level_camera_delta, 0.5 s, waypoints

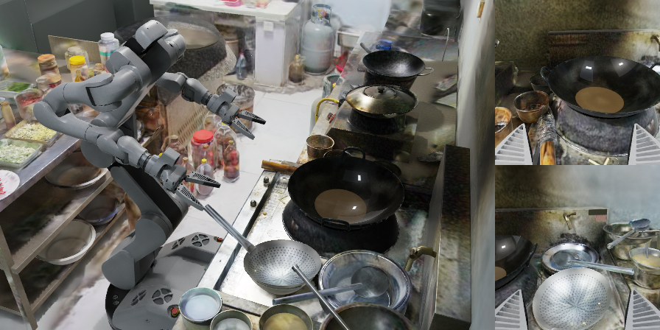R -129 1043 1336, 87 34 -34, -37 2 -93, 119. L 45 1065 1825, 85 40 -34, -37 2 -93, 119. Base. Camera 1310, 0 56 83, 100 0 0

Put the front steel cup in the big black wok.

R500500500 L500500500500500500499 B525498496
